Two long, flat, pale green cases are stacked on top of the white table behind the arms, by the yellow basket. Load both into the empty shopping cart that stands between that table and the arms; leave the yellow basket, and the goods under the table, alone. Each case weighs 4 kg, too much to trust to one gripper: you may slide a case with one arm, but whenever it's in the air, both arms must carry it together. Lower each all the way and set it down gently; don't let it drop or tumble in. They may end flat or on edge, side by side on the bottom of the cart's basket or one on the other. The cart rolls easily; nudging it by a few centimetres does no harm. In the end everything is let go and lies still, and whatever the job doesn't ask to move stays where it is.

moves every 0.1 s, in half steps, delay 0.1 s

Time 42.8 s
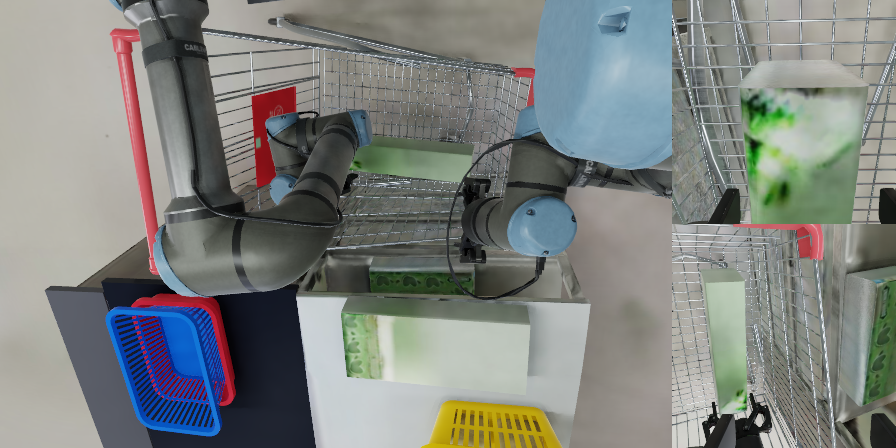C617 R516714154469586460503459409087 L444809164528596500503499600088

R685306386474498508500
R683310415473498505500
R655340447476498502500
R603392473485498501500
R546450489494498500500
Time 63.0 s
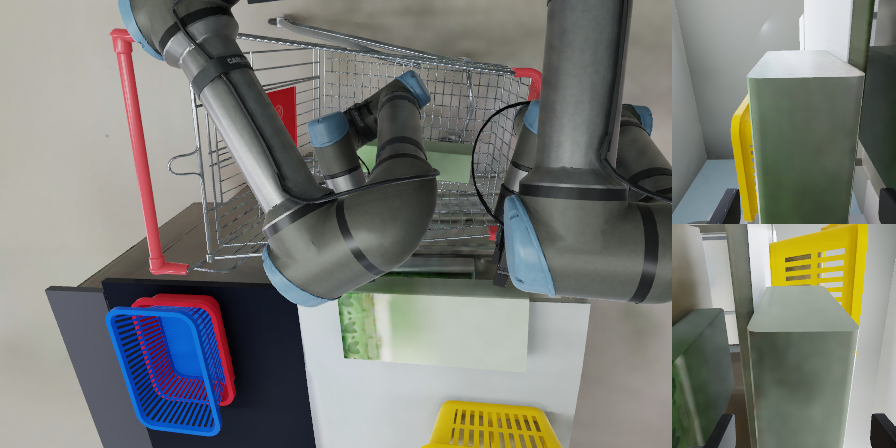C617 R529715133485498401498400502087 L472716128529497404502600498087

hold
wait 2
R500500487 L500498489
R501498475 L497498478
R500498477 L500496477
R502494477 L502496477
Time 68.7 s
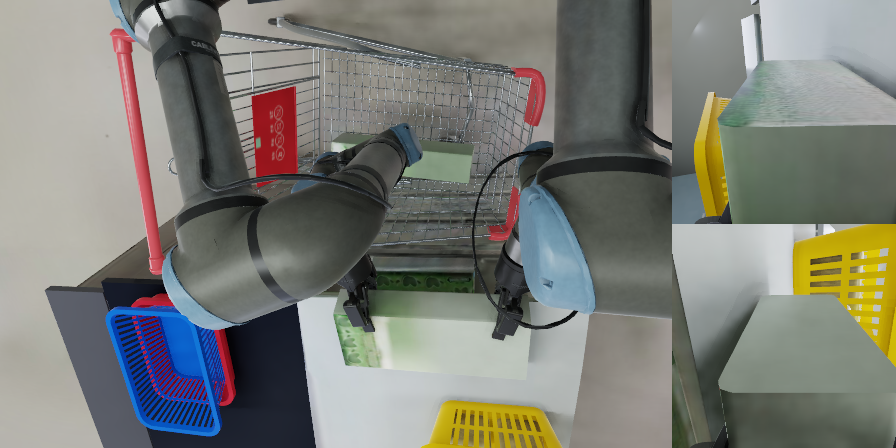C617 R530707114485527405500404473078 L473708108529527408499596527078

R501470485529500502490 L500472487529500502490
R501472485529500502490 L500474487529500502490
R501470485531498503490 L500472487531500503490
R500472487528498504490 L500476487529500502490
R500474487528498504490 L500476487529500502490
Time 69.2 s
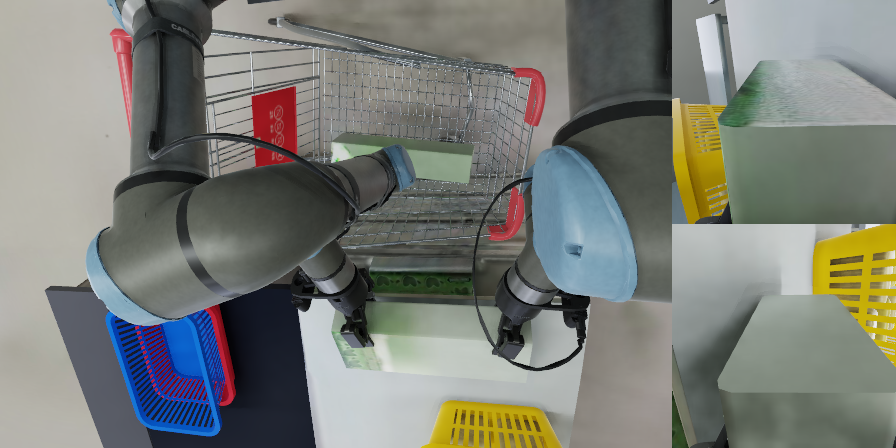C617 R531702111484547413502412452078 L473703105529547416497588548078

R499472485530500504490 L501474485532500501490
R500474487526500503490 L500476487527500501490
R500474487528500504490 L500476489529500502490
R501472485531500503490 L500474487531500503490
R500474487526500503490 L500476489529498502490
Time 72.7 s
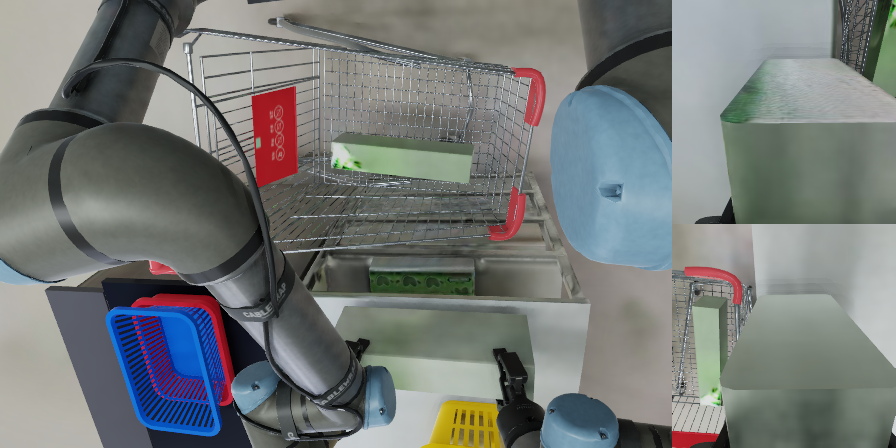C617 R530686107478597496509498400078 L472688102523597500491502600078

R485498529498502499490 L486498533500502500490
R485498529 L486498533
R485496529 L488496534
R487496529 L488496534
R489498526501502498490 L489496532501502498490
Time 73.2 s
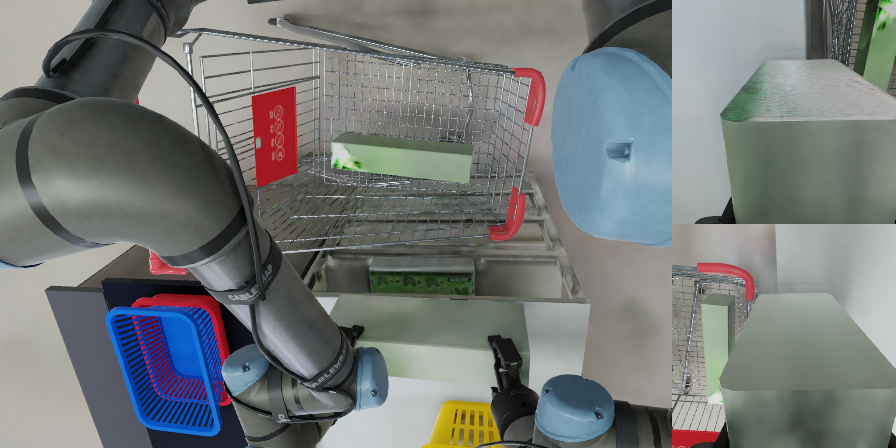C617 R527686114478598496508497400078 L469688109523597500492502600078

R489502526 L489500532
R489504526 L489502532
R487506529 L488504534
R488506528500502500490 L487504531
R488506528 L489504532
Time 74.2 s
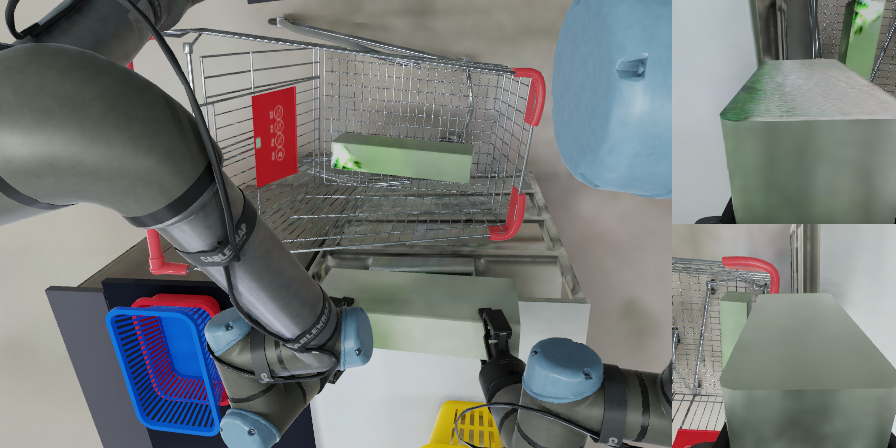C617 R522688125480598497506498400078 L464690122524597499495502600078

R489518526 L490518528501500498490
R489518524 L490516528
R489518524498502499490 L490516528
R489518524 L489516530
R489516524 L489516530
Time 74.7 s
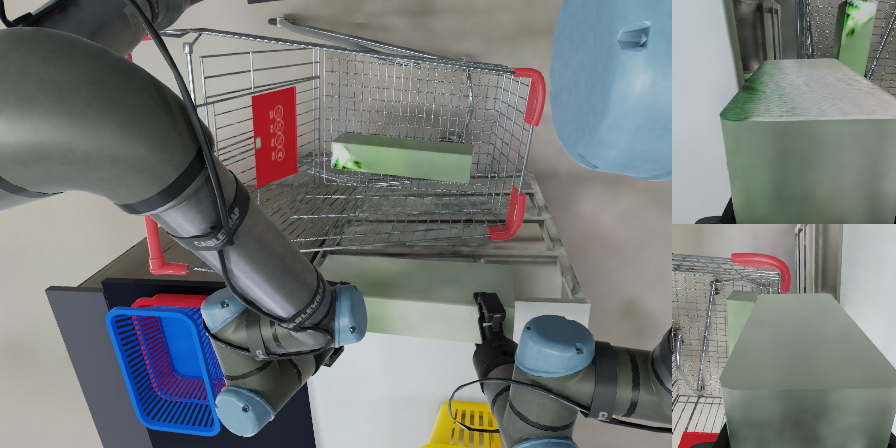C617 R520692131480598497505498400078 L462695128525597499495502600078

R490516522 L490516528500502500490
R491518520500502500490 L491518526
R491520518 L491520524
R491522520 L491522526
R491522520 L491522526
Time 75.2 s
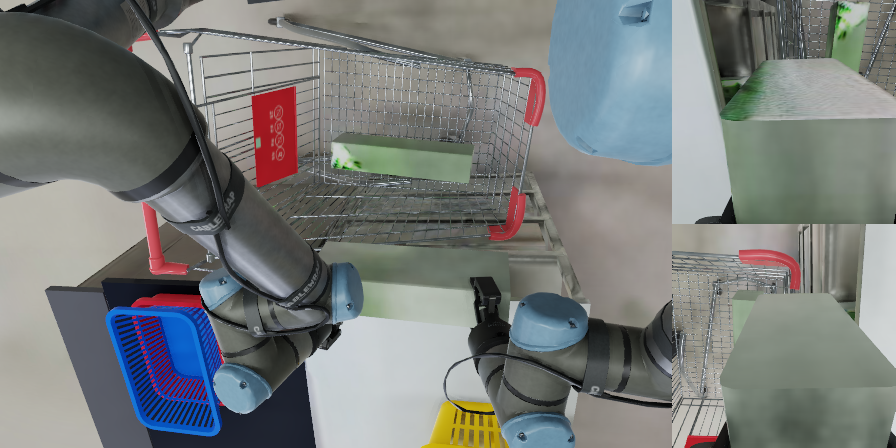C617 R518696136480598497504498400078 L460699133525597499497502600078

R490522522501502498490 L491522526
R491522520 L491522524
R491522520 L491522526500500500490
R491522520 L491520524
R491520520 L491520524
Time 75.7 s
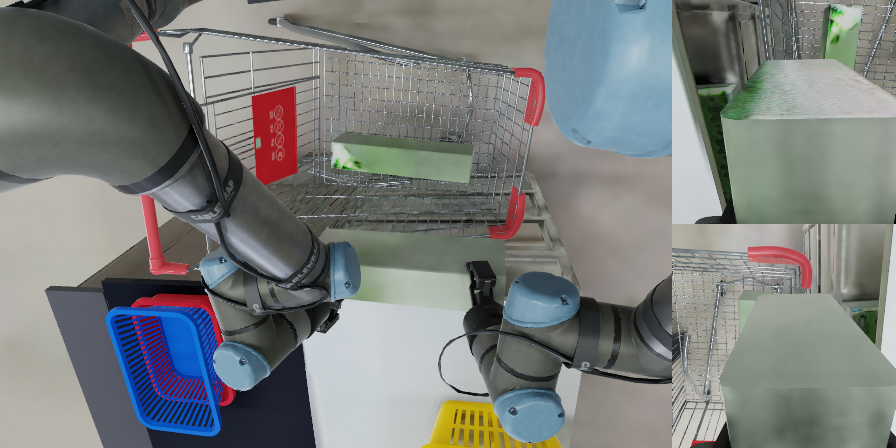C617 R516701140481598497503498400078 L458704138525597499497502600078

R493522519 L492522523
R491524520 L491524526501500498490
R491524520 L491524526
R490524522500502500490 L491524526
R493524521 L492524527
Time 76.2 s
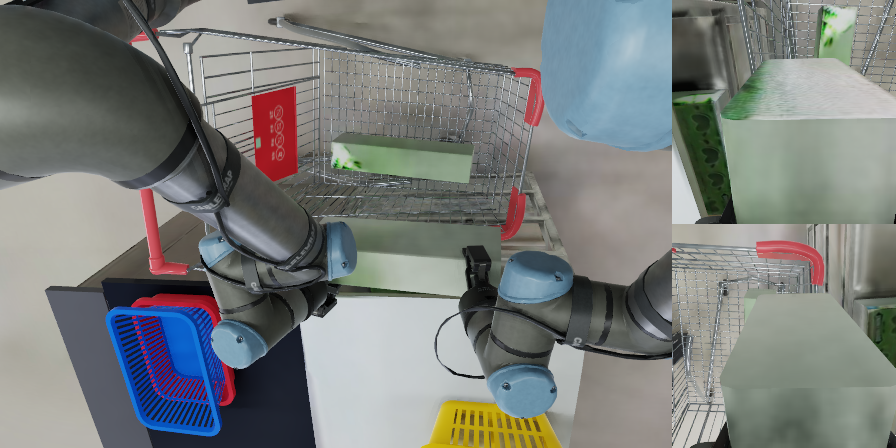C617 R514706145481598497503498400078 L456709143526597498497502600078

R493524521 L491526526500502500490
R491524518 L491526524
R491524518 L491524524
R491526520501502498490 L491526524
R492528523 L490528528
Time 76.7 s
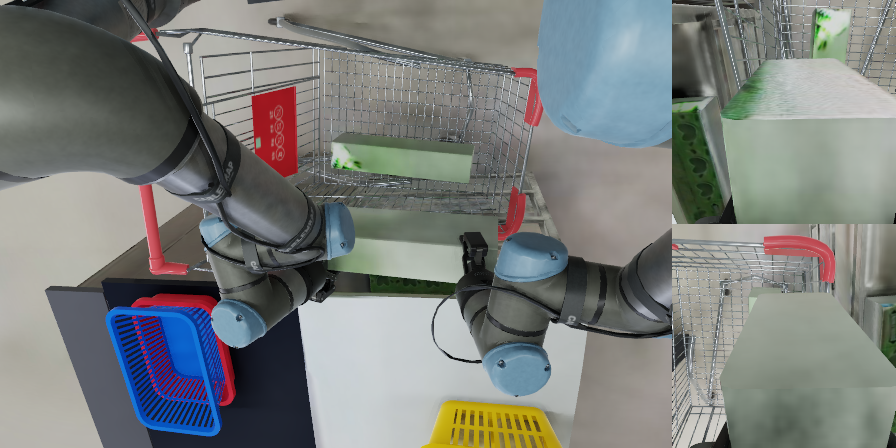C617 R512710149481598497502497400078 L454714147526597498498503600078

R492528523 L491528526
R492528523 L491526526503500499490
R490528522 L491526526
R490528522 L490528528
R492526523 L491526526
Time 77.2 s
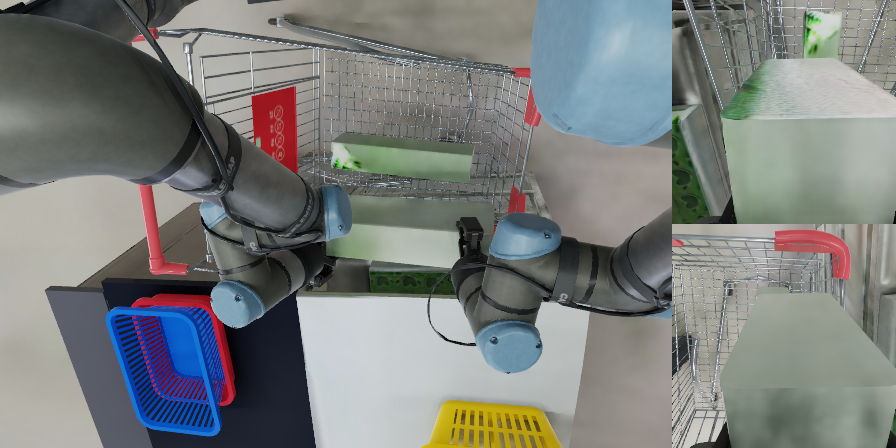C617 R510715153481598497501497400078 L453719152527596498499502600078

R493526521 L491526526
R493526521501502498490 L491526526
R490528522 L490528528502502501490
R493528521 L490528528
R492528523 L490528528
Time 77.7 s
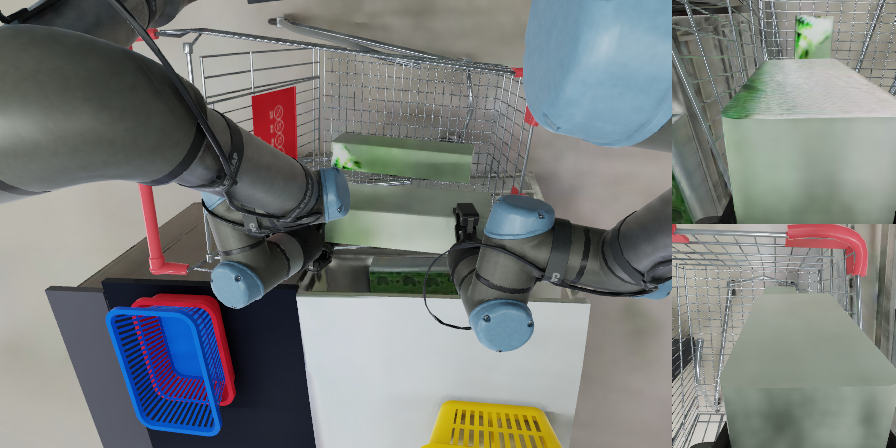C617 R509720157482598497500497400078 L451724157527596498500502600078

R492528523 L490528528
R492528523 L490528528
R491526520 L491526526
R493526521502502501490 L491526526501500498490
R493526521 L491526526
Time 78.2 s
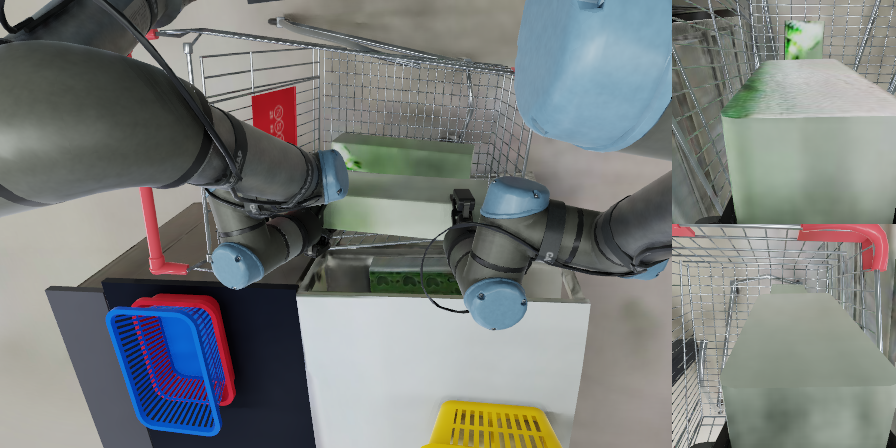C617 R507725162482598498500498400078 L449730161527596498500502600078

R492528523 L490526528
R492528523 L490526528
R492528523 L490526528502500501490
R492528523501502498490 L490528528
R492528523 L490528528
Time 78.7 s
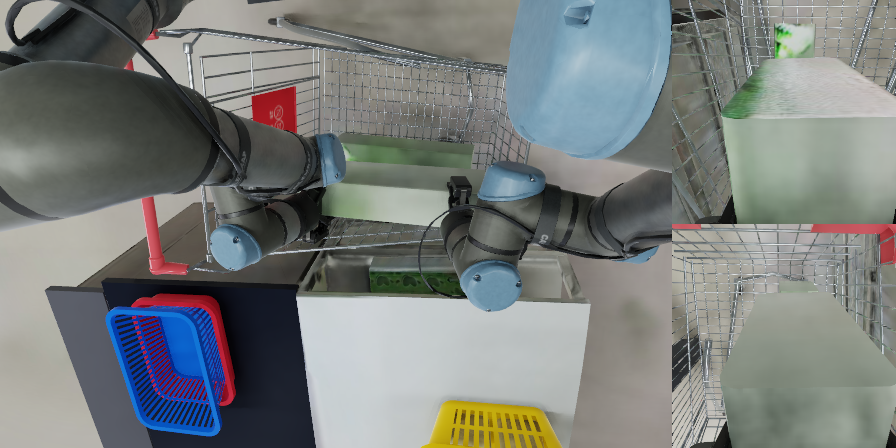C617 R505730166482598498499498400078 L447735166528596497501502600078

R493526521 L490526528
R493526521 L491526526502502501490
R493528521 L491526526
R493530521 L492530527
R493530521 L491528526
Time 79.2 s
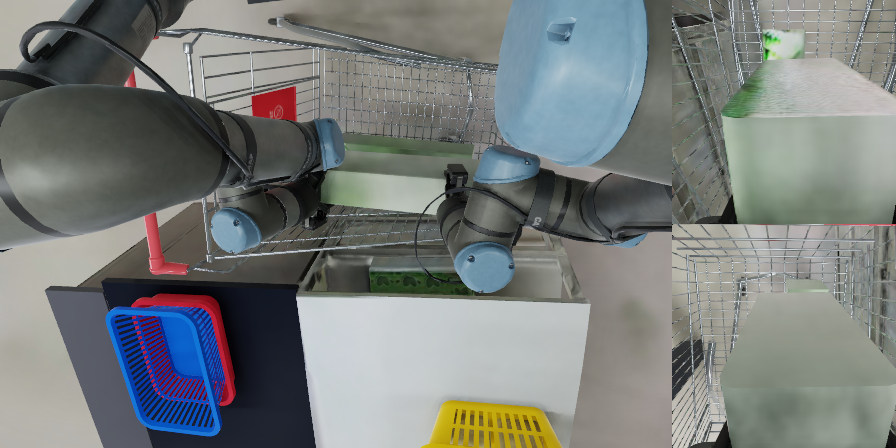C617 R503736170482598498498498400078 L445740171527596497502502600078

R493528521 L491528526
R493528521501502498490 L490528528
R493528521 L492530529
R493528519 L492528527503500499490
R495530520 L491528524
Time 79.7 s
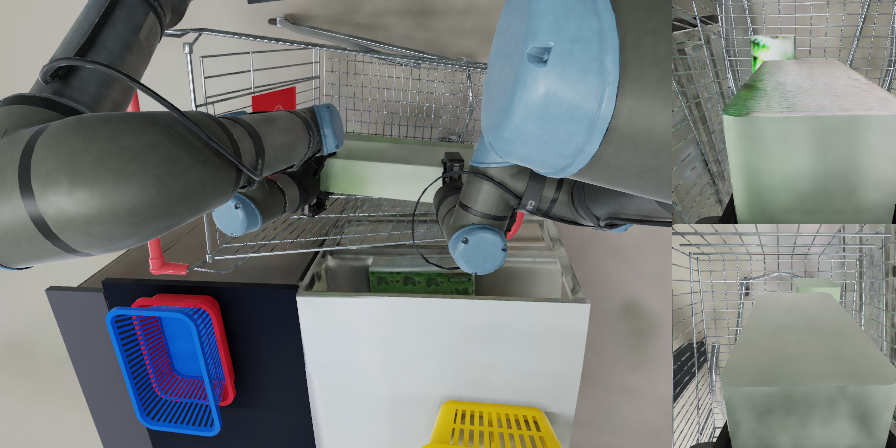C617 R501741174483599498498498400078 L444746175528596497502502600078

R493530519 L492530523
R496532518 L492532523
R496532518 L492532523
R496534518 L492530523
R495534520 L491532524
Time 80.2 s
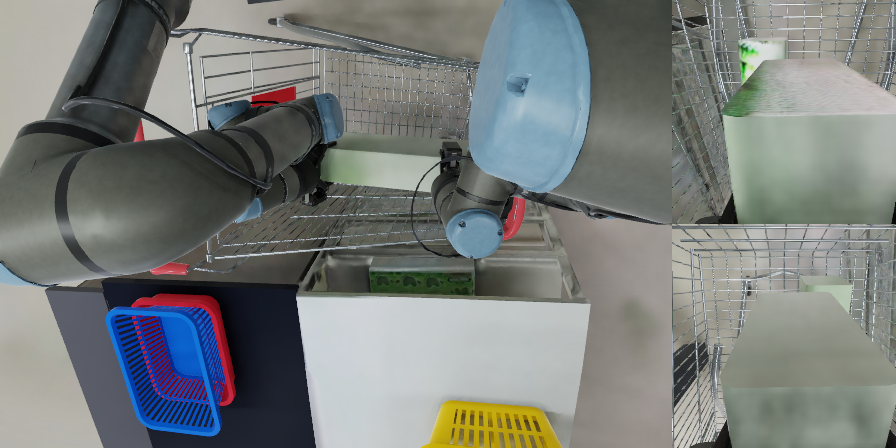C617 R500747177483599498498498400078 L442752178528596497502502600078

R494534517 L491532524502502501490
R496530518 L492530523
R497530514503502499490 L493530521
R497532514 L495532520
R498536512 L494534517
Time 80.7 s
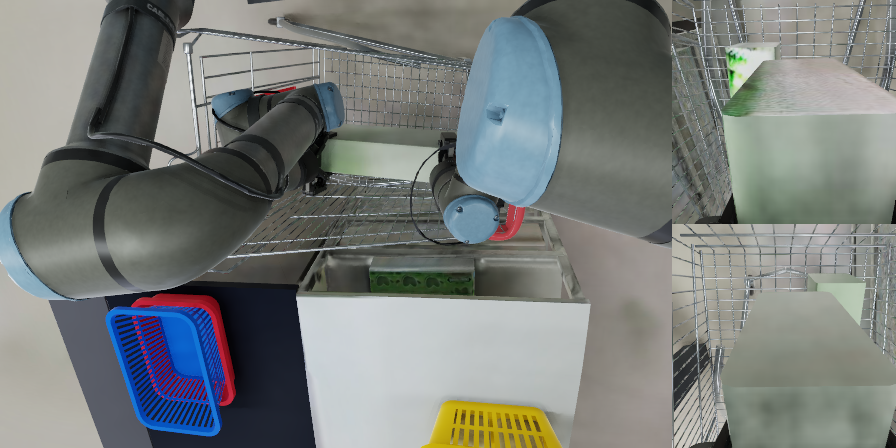C617 R499753180483599499497498400078 L441759182528596497504502600078

R497536514 L494534517
R498536512 L494532517
R498536512 L494534517
R498536512 L495532515
R498532512 L495532515
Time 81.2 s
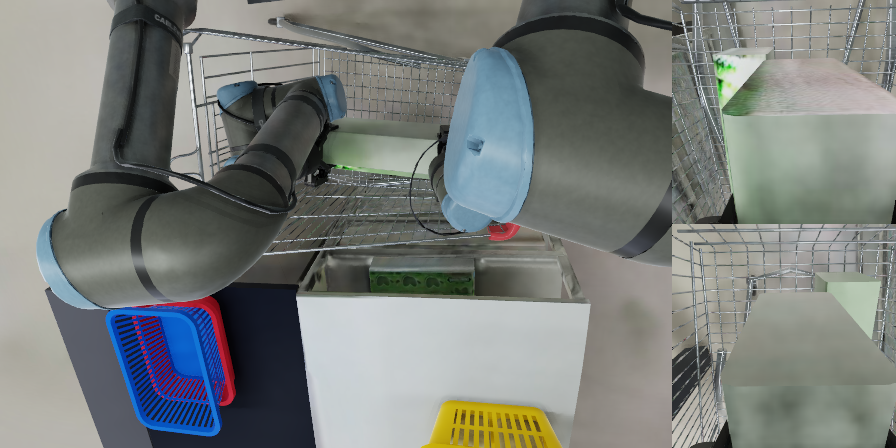C617 R498760182483599499497499400078 L440765184528596497504502600078

R499534508 L495532513
R500534506 L496534511
R500536506 L497534509
R500536506 L499534510
R500538506 L499534510
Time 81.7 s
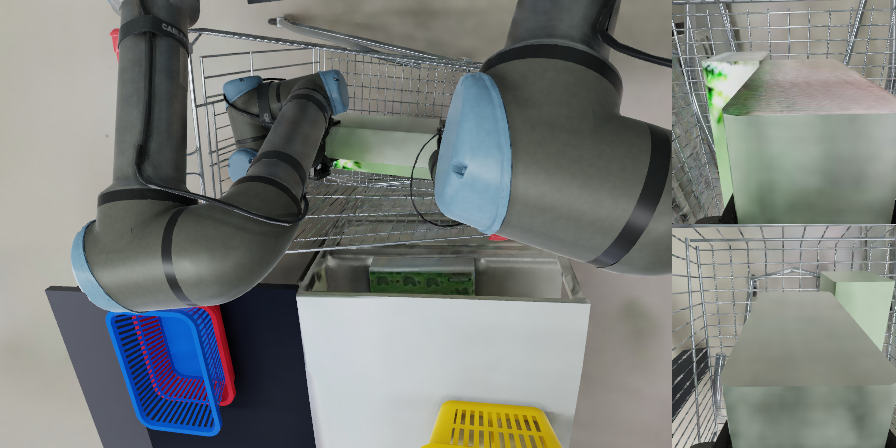C617 R497768183483599499497499400078 L440773185528596497504502600078

R500538506 L496534511
R500536506 L497534509
R500534506 L499532510
R501534504 L499532510
R501534504 L499532510
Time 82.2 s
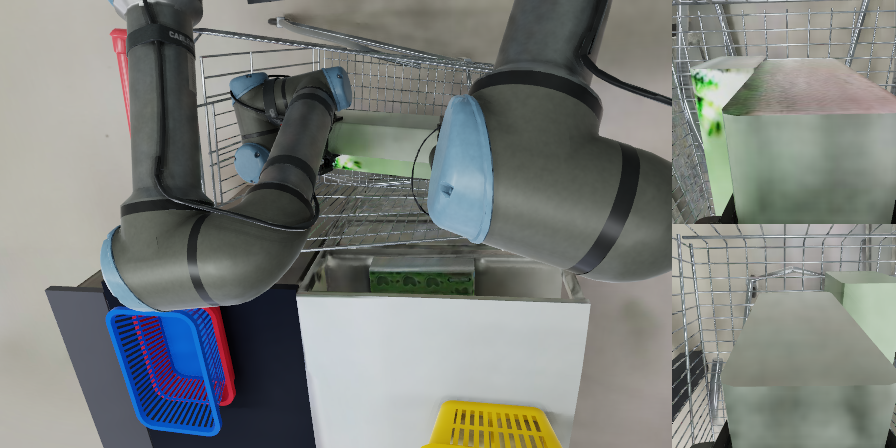C617 R497775184483599499497499400078 L440780185528596497504502600078

R501536503 L499534508
R501536503 L500534506
R501538503 L499534508
R501536503 L499534508
R503536503 L499534508
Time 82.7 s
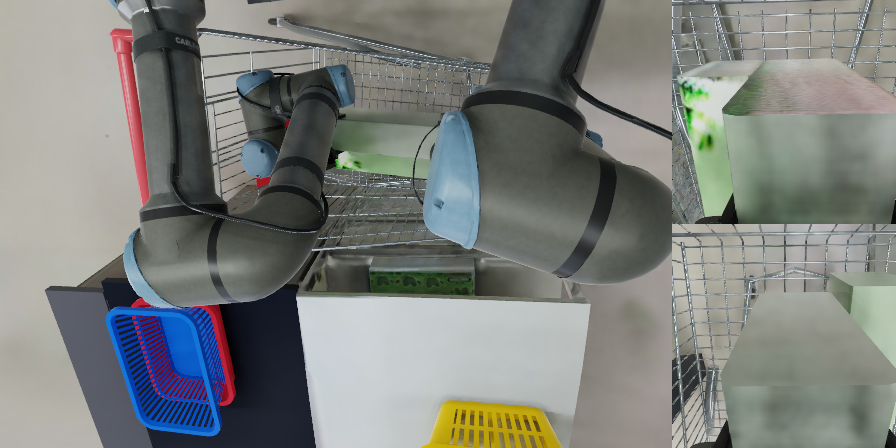C617 R497782184483599499497499400078 L440788185528596497504502600078

R501534503 L499532508
R503532503 L499530508
R501528503 L499526508
R501526503 L497524508
R501524503 L497522508
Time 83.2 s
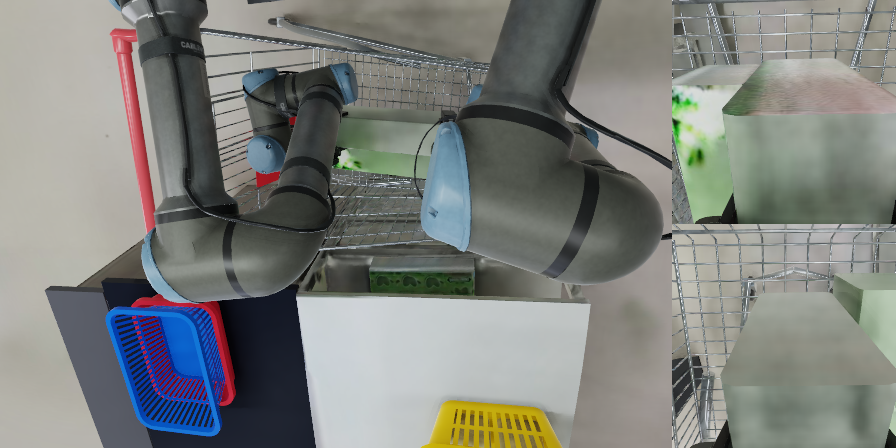C617 R497789184483599499497499400078 L440794185528596497504502600078

R501522504 L499520508
R502520505 L499518508
R502518505 L499516508
R501518503 L497516508
R501516503 L499514508
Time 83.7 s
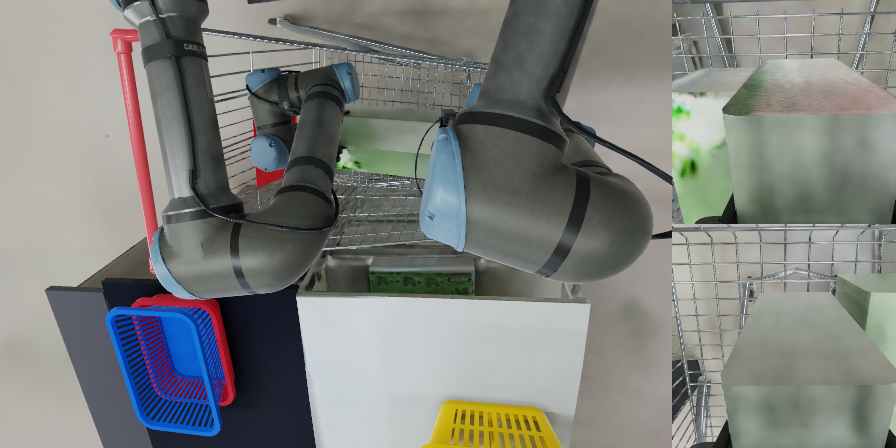C617 R497792184483599499497499400078 L440798185528596497504502600078

R501516503 L499512508
R502514505 L499510508
R502512505 L499510508
R502510505 L499510508
R503510503 L499510508
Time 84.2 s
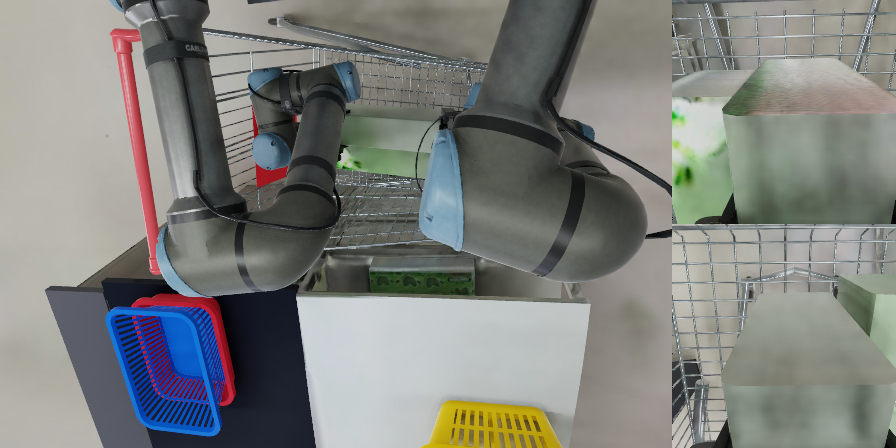C617 R497795184483599499497499400078 L440800185528596497504502600078

R501510503 L497508508
R501510503 L497508508
R501510504 L497506508
R502510505 L499508508
R502510505 L499506508
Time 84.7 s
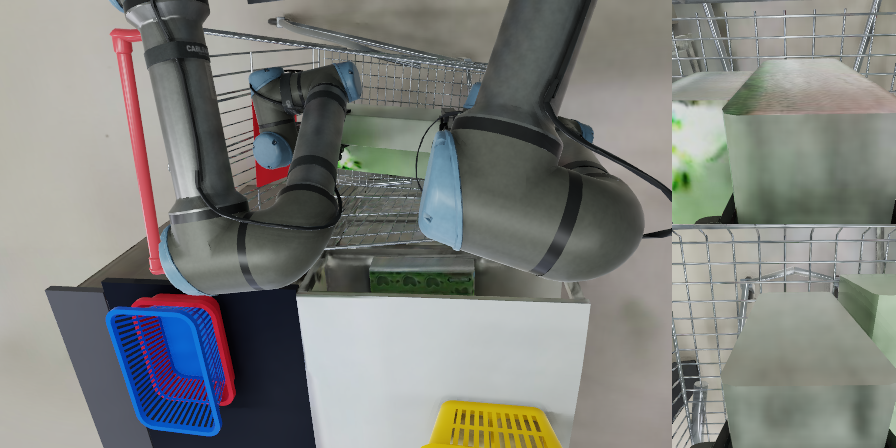C617 R497796184483599499497499400078 L440802185528596497504502600078

R503510503 L499508508
R503510503 L499506508
R503508503 L499506508
R502508505 L499506508
R501510504 L497508508
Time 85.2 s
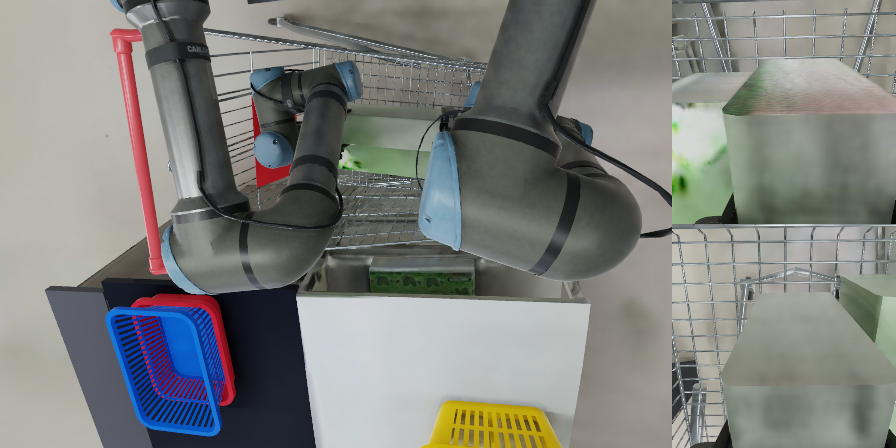C617 R497797184483599499497499400078 L440803185528596497504502600078

R501510504 L497508508
R501506503 L497504508
R502504505 L499502508
R502504505 L499500508
R502504505 L499500508
R502504505 L499500508
R502504505 L499500508
R502502505 L499500508
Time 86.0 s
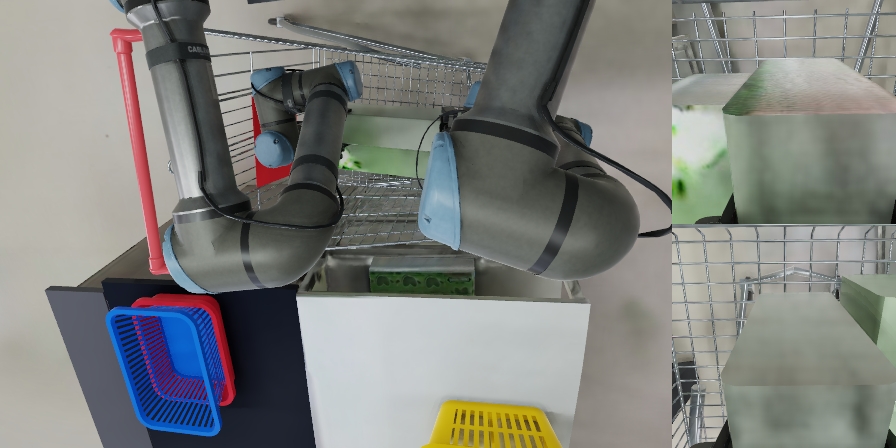C617 R497798184483599499497499400078 L440803185528596497504502600078

L497500508
L498502506
L499502504
L499502504
L499502504
L499502504
L497500503
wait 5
R501502498 L499502502
R501504498 L499504502
R501506496 L499504502
R501504496 L499504502
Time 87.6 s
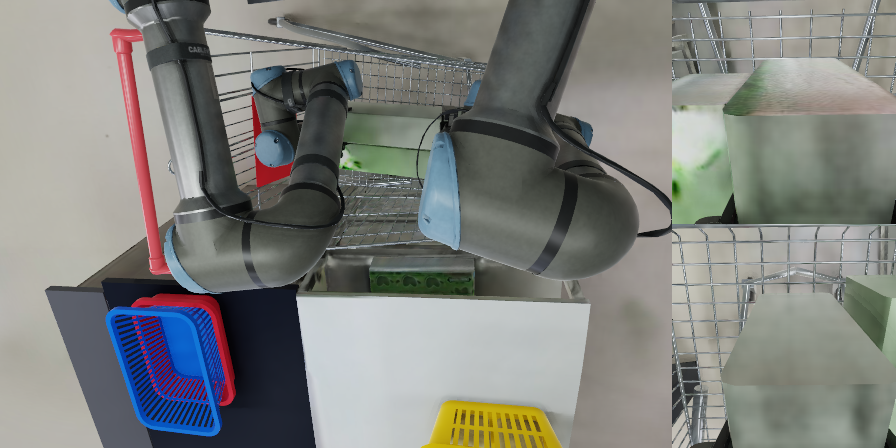C617 R497799184483599500496499400078 L440804186528596498503501600078

R501504496 L499504502
R503504497 L499504502
R503506497 L499504502502502501490
R503504497 L499504502
R501504496 L499504502
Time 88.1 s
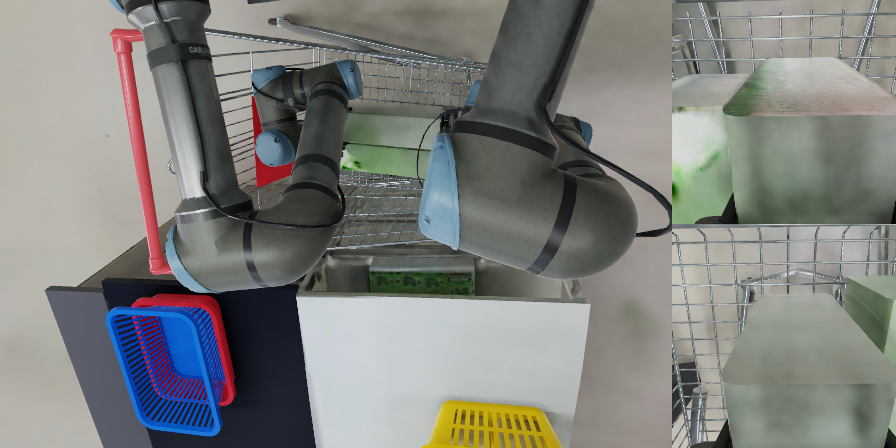C617 R497800184483599500496499400078 L440805186528596498504501600078

R501504498 L498504499
R501504498 L498504499
L499504502
R503502499 L499504502
R501504498 L499504502
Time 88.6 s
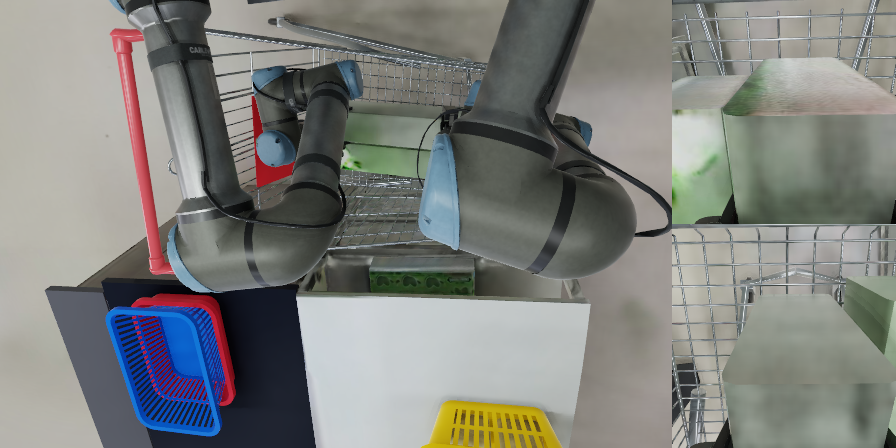C617 R497800184483599500496499400078 L440805186528596498504501600078

R501504498 L498504499
R501504498
hold
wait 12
R502502501502502501514 L499502502500500500514
R502502501502502501509 L499502502500500500510
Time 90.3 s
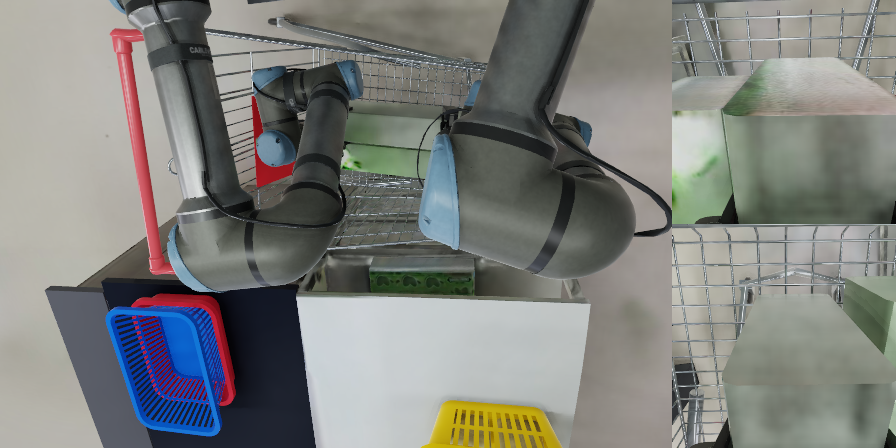C617 R497801184483599499496499400078 L440806186528596498504501600078

R502502501502502501509 L499502502500500500510
R501502503500500500507 L499502502500500500507
hold
hold
hold
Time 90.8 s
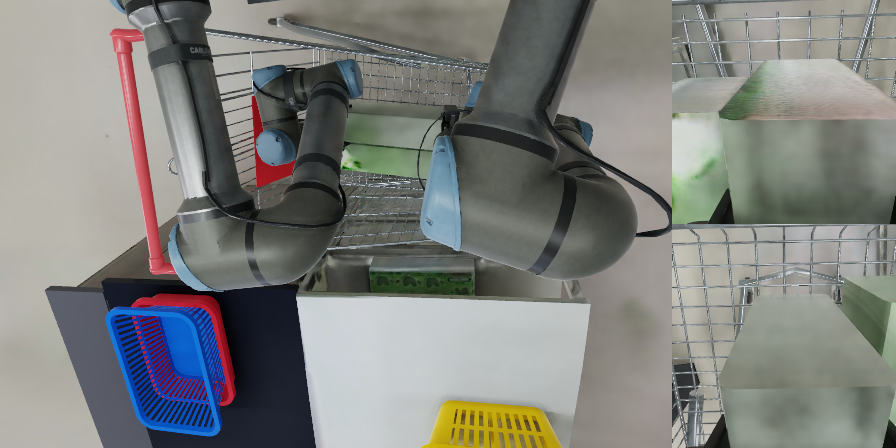C617 R498801184483598500496499400087 L440806186528596498504501600088

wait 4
R497488501 L500488500
R497476501 L498476499
R496464499 L497464501
R497468497 L498468499
R497468497 L498468499
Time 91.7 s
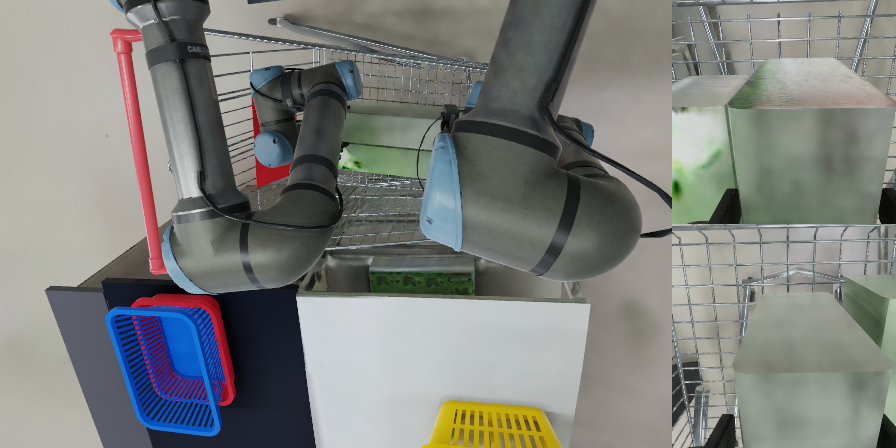C617 R497797184483599500496499400087 L439801186528596498504501600088

R497468497 L498468499
R495462496 L497464501
R495464496 L497466501
R497464497 L498466499
R499464497 L500464500
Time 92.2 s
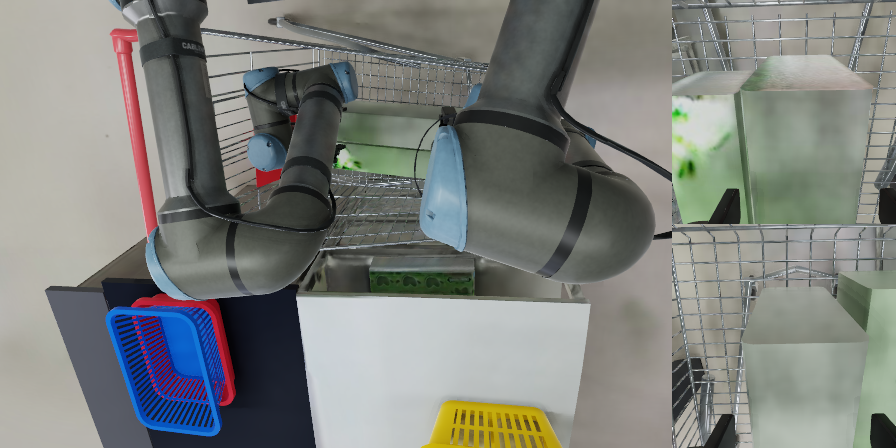C617 R497790184483599500496499400087 L439794186528596498504501600088

R499464497 L502464501
R499464497 L502464501
R499464497 L502466501
R499462497 L500464500
R499468497 L500468500
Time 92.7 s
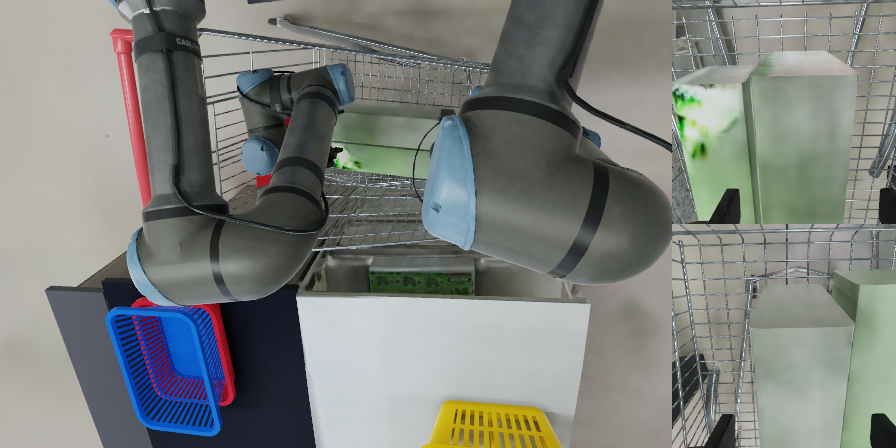C617 R497783184483599500496499400087 L439788186528596498504501600088

R499468497 L501468498
R499468497 L502468501
R499464497 L502466501
R499464497 L502466501
R501464498 L500464500
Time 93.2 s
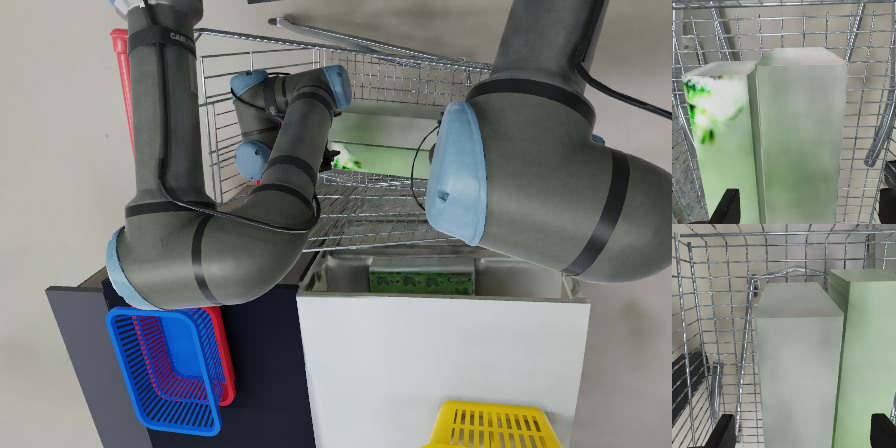C617 R497775184483599500496499400087 L439780186528596498504501600088

R499464497 L500464500
R499468497 L500468500
R499468497 L500470500
R501466498 L500468500
R501464498 L500464500
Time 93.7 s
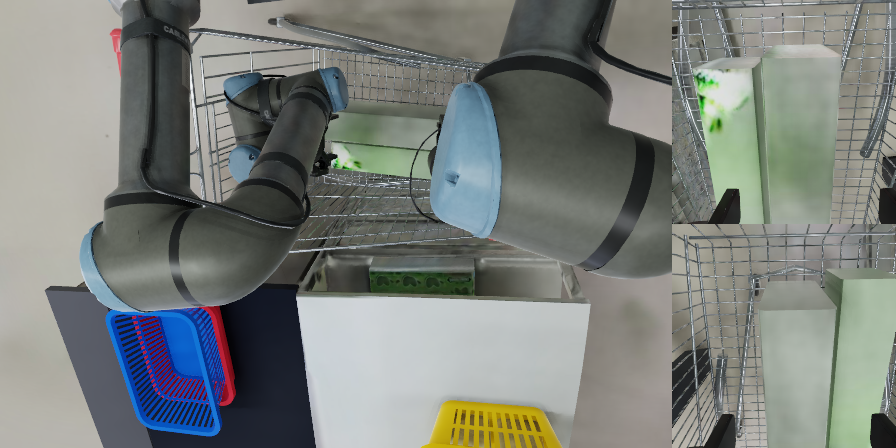C617 R497768184483599500496499400087 L439773186528596498504501600088

R499464497 L502464501
R499464497 L501466503
R499464497 L501466503
R501468498 L500470500
R501480498 L500480500
